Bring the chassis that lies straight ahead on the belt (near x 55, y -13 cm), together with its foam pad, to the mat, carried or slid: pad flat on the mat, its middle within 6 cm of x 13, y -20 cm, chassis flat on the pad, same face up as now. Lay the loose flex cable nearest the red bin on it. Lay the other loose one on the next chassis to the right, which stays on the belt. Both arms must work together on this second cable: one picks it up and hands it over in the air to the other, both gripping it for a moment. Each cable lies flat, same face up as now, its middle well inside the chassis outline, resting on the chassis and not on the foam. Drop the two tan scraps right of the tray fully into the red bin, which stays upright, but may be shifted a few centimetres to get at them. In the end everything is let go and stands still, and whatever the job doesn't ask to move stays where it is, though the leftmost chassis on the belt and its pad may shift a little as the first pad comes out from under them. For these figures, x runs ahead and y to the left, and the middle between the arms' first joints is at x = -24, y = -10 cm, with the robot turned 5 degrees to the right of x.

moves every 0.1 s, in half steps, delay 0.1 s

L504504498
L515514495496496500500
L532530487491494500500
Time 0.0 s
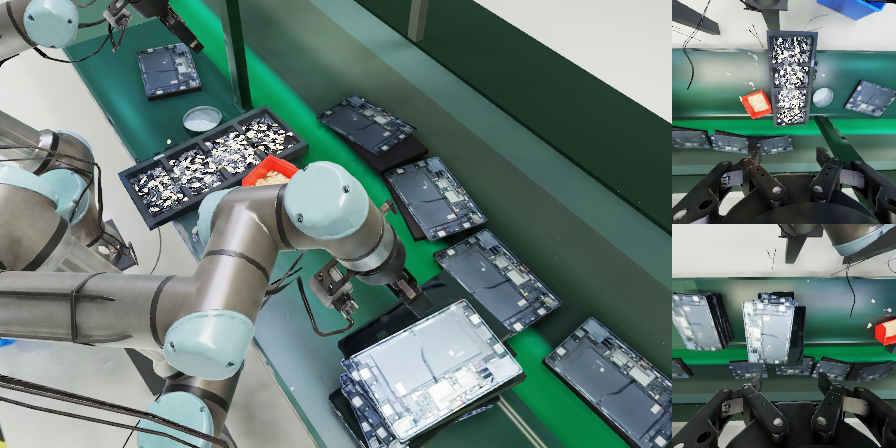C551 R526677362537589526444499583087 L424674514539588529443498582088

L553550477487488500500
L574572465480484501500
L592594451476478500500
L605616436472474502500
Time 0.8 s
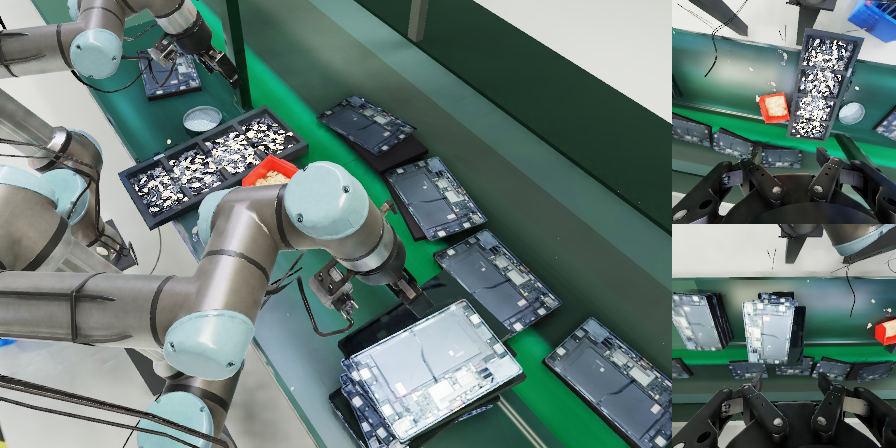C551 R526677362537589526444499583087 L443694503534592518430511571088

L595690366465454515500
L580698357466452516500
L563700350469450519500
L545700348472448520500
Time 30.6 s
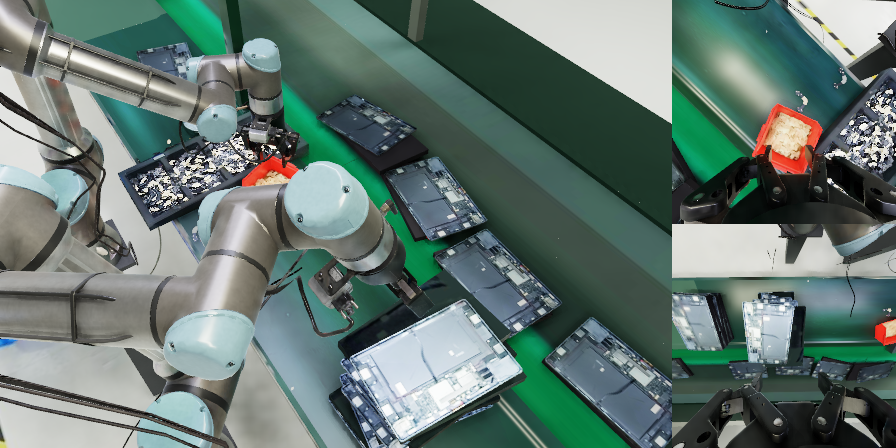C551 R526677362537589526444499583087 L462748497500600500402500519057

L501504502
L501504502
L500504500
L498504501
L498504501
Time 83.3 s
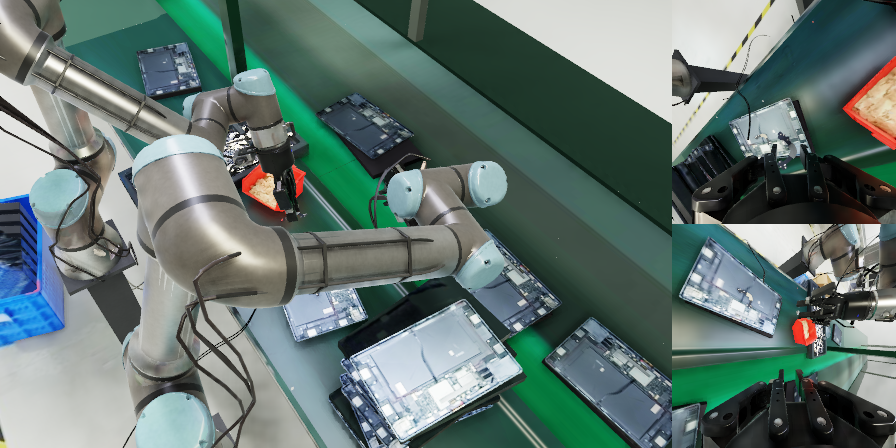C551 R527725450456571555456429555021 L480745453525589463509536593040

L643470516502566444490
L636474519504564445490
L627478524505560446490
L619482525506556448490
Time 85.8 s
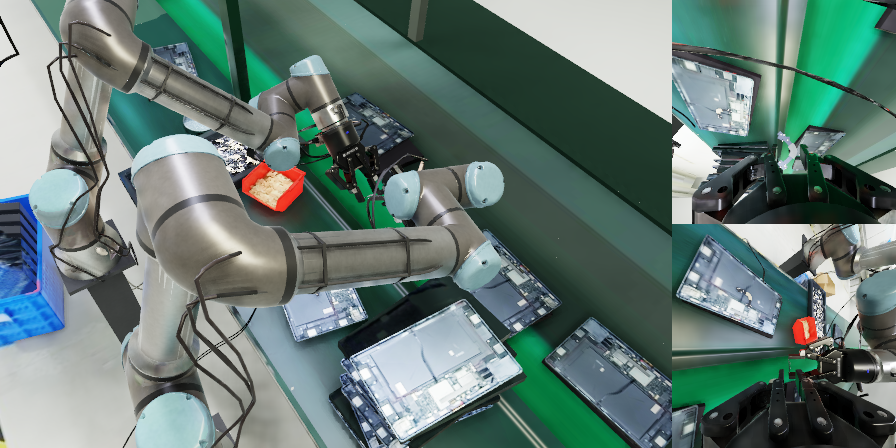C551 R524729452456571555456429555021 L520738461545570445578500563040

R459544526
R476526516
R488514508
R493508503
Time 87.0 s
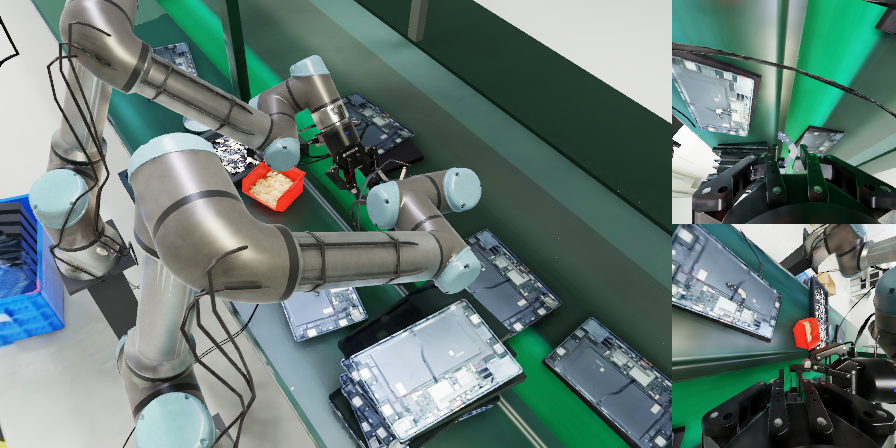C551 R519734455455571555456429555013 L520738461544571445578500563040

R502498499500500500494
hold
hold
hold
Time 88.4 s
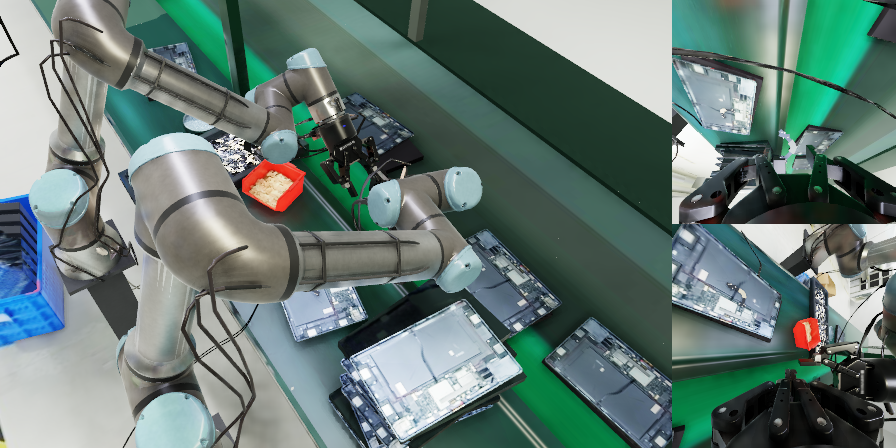C551 R519734455455571555456429555002 L517733464544571445578500563060

L462406549
L473432535
L485460520
L492480511
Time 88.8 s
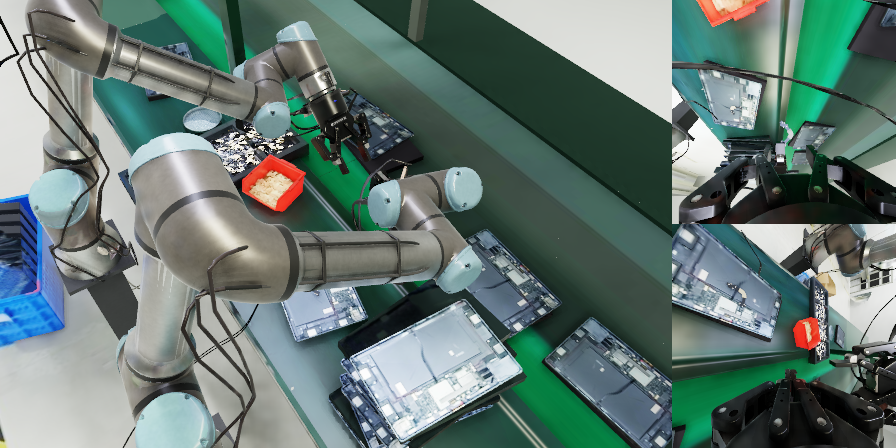C551 R519734455455571555456429555002 L513723469544571445578500563060

L498490505
L499494503
hold
hold
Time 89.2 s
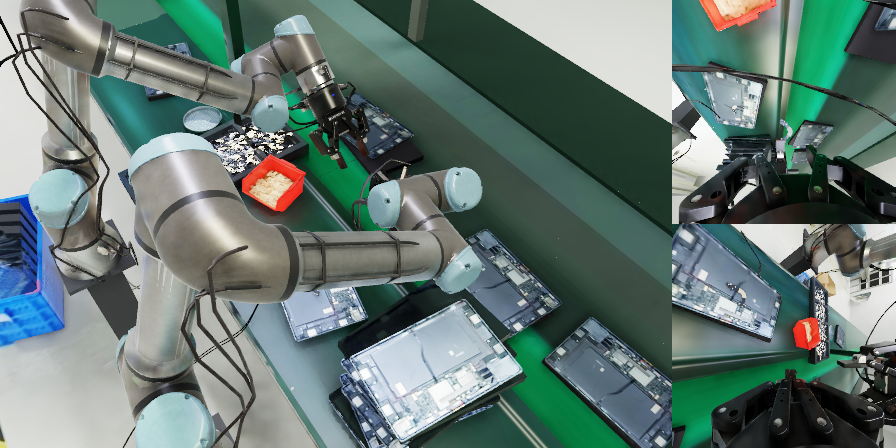C551 R519734455455571555456429555002 L512721470544571445578500563060

hold
L502504499
L502504499
L502504499
L502504499
L501504497
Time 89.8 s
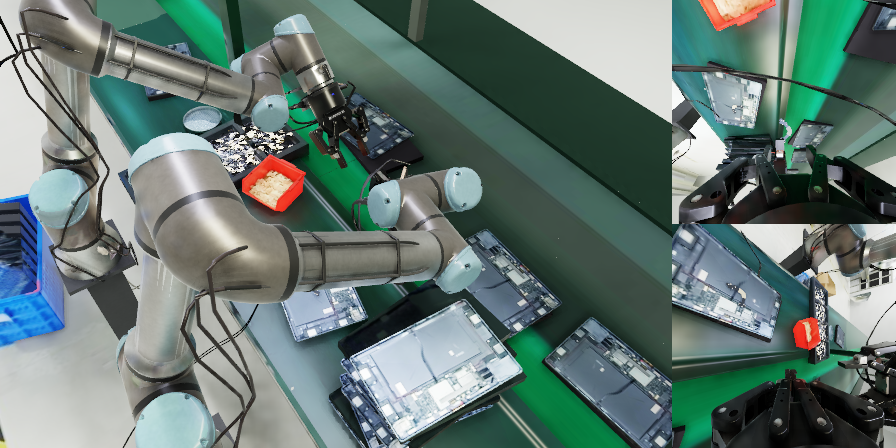C551 R519734455455571555456429555002 L513720471545570445578500563060

hold
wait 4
R513502500
R545510496501500502497
R595520490502498504497
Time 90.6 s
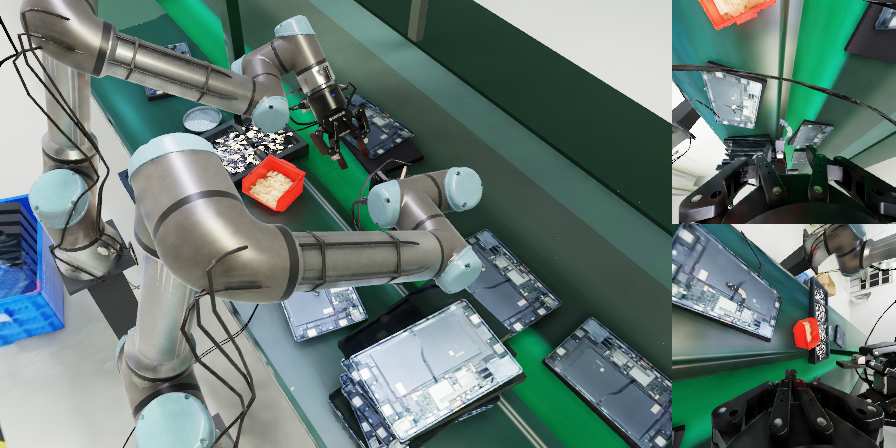C551 R520734455455570555456429555002 L513721470544571445578500563060

R651538477506498508497
R701554461508498512497
R742570440511498515497
R697560448510498511497
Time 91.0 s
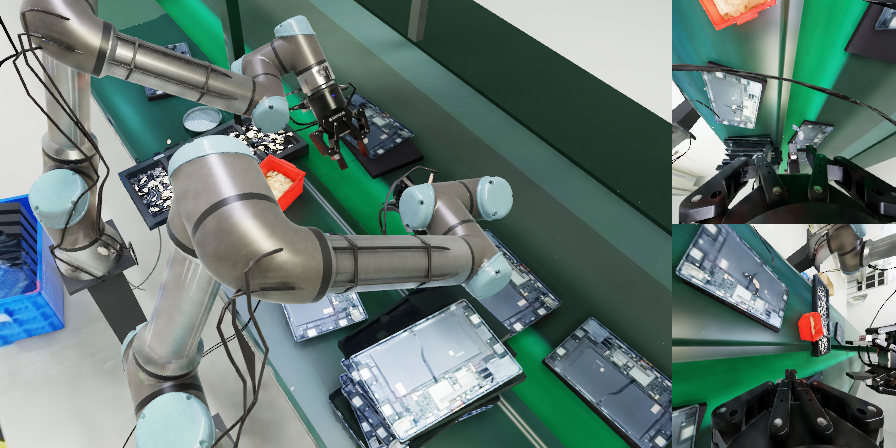C551 R535738453453568556457427553002 L513721470544571445578500563060

R710574428512500512497
R714586410515500513497
R669570423512500512497
R677582406515502513497
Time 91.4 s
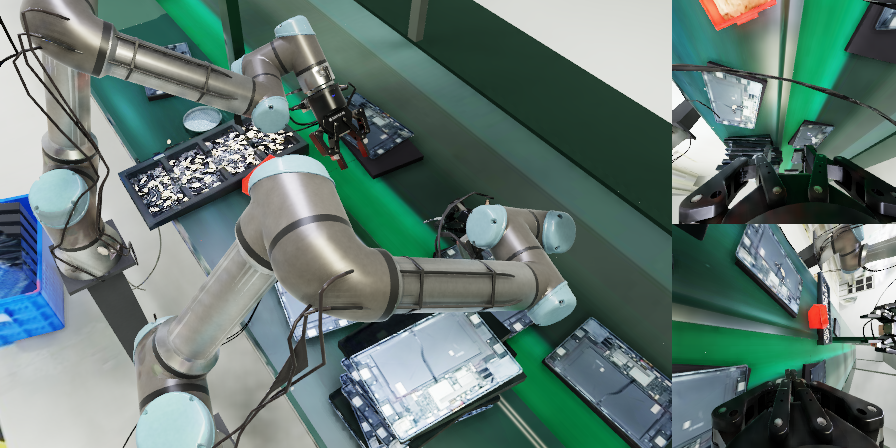C551 R565747444449562559461422549002 L513721470544571445578500563060

R672588395517502512497
R666594387519504511497
R647588390518504509497
R611572411515504508497
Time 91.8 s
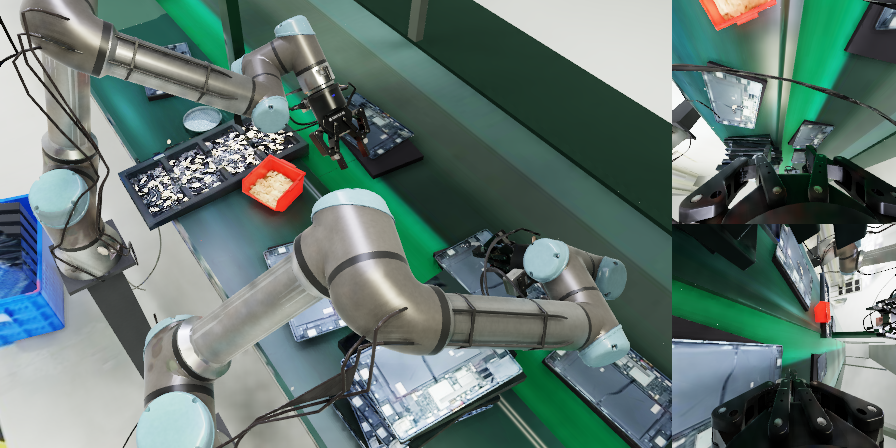C551 R582756433447556563465417544002 L513721470544571445578500563060

R573550439510502506497
R542532462506502504497
R521518479
R510510489
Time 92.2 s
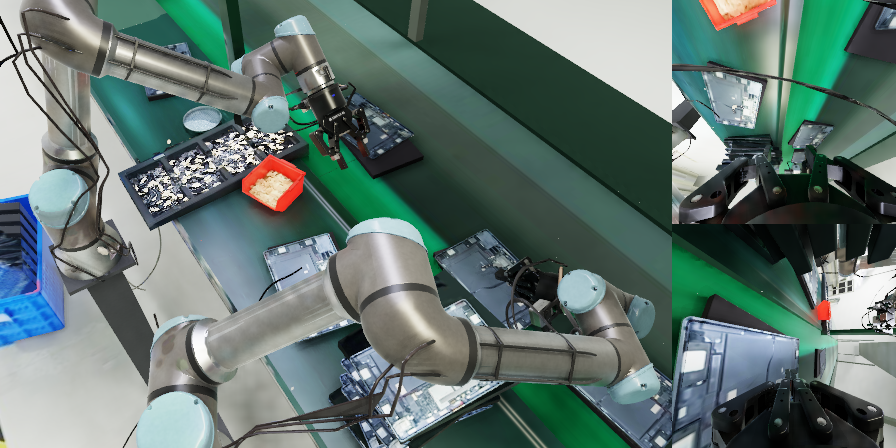C551 R593762425446552566467415540002 L513721470544571445578500563060

R505506496
R501504497
R500504500
hold
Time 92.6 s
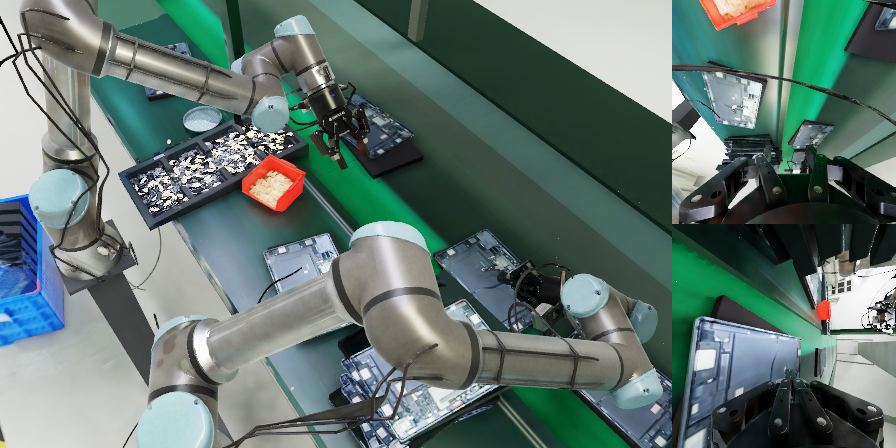C551 R594763424446551567468414540002 L513721470544571445578500563060

hold
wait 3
R500500500500500500514
R500500500500500500508
R505500493500500500508
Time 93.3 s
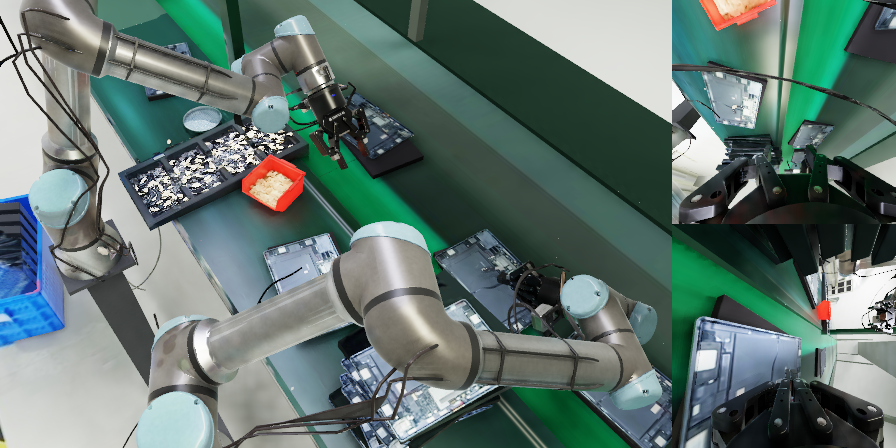C551 R594763424446551567468414540002 L513721470544571445578500563060

R513500485500500500508
R518502478
R524502471
R525504468
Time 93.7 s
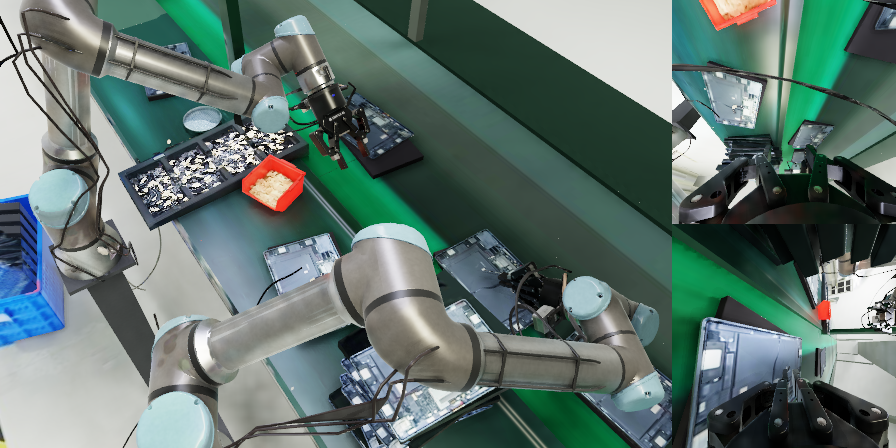C551 R595763423446551567468414540010 L513721470544571445578500563060

R526504467
R527474465500498500508
R530444461500498500508
R533404458500500500519
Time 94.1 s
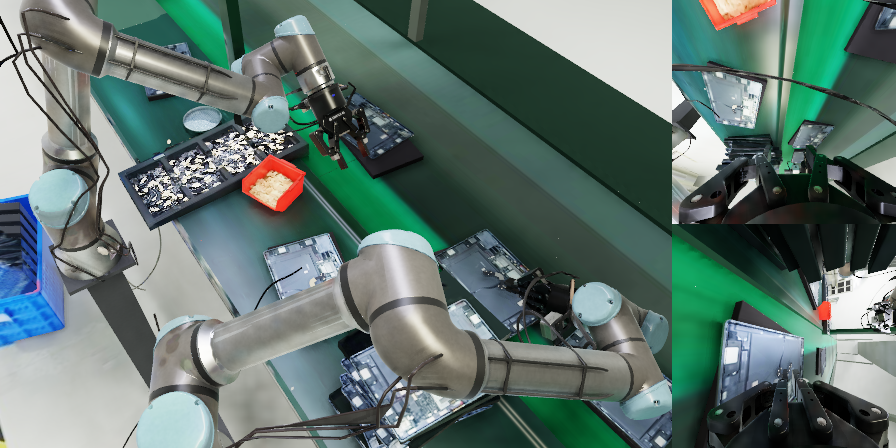C551 R598763419446551567468414540010 L513721470544571445578500563060

R537374456500500500519
R527394465500500500511
R519418475499500498510
R511448486
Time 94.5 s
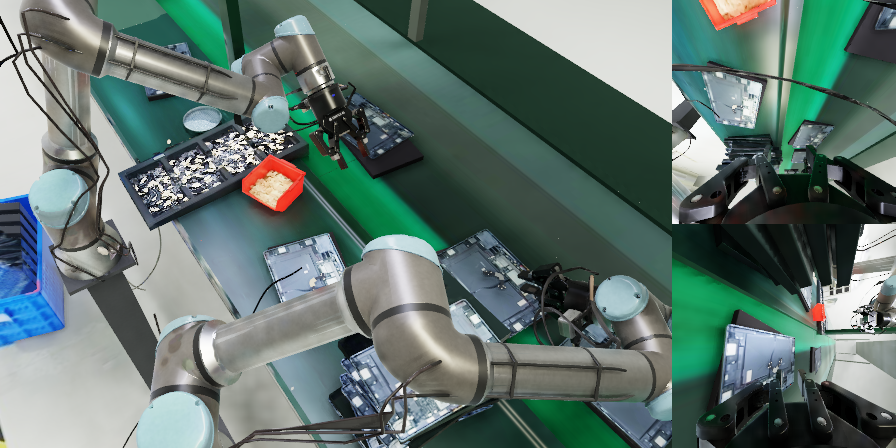C551 R602752414446551567469414540029 L513721470544571445578500563060

R506470490
R504484494
R503490496
R501492497
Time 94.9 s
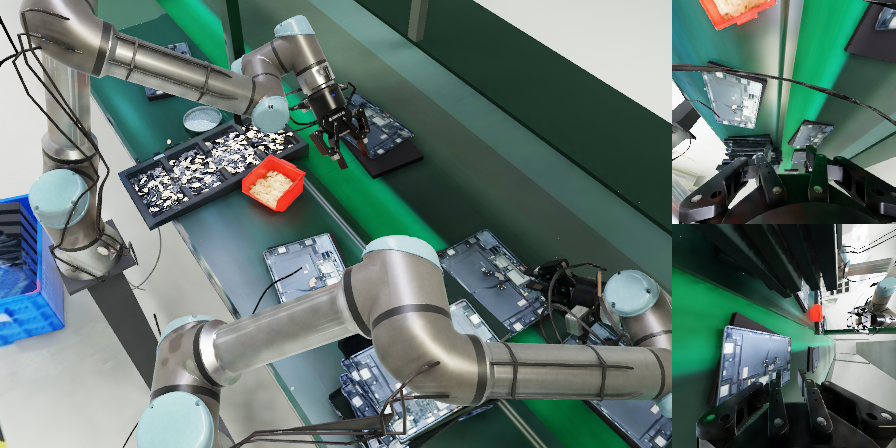C551 R603747413446551567468414540029 L513721470544571445578500563060

R502496499
hold
hold
hold
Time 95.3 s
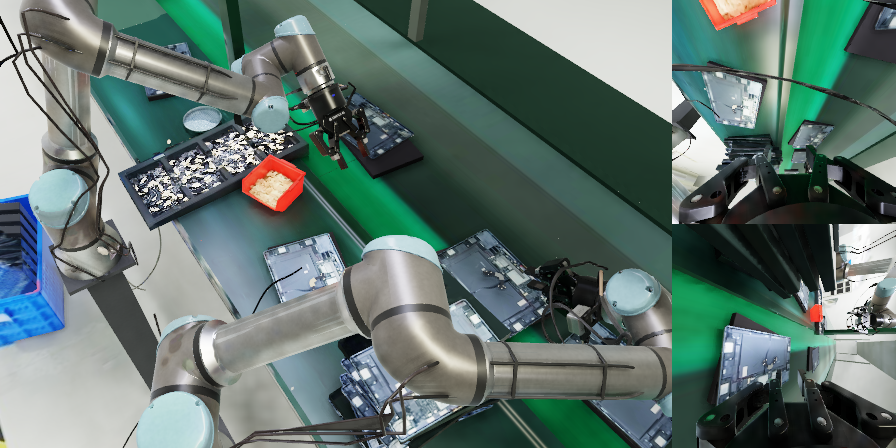C551 R603746413446552567468414540029 L513721470544571445578500563060

hold
hold
hold
hold
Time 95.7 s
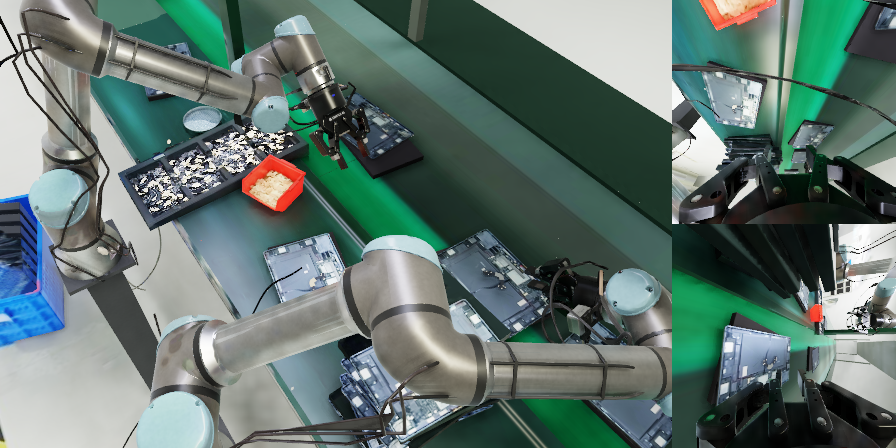C551 R603746413446552567468414540029 L513721470544571445578500563060

hold
hold
hold
hold
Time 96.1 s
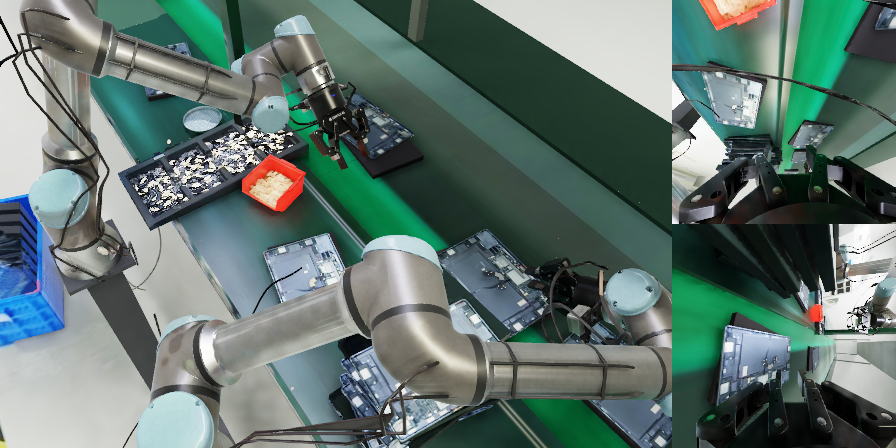C551 R603746413446552567468414540029 L513721470544571445578500563060

hold
hold
hold
hold
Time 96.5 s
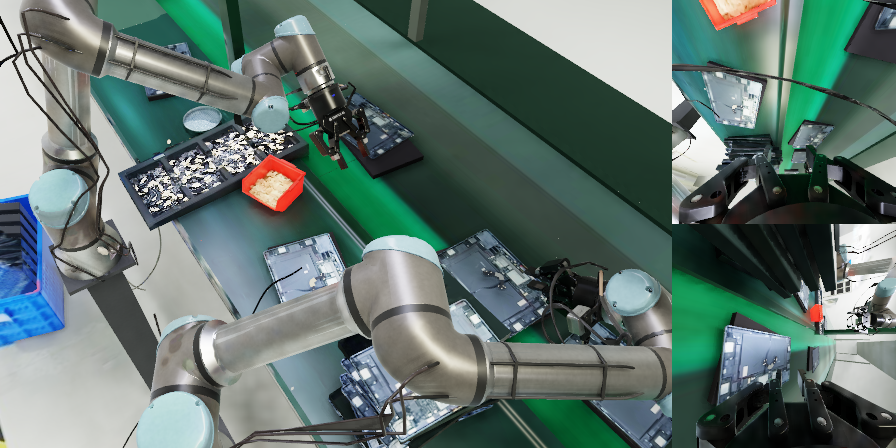C551 R603747413446552567468414540029 L513721470544571445578500563060

done
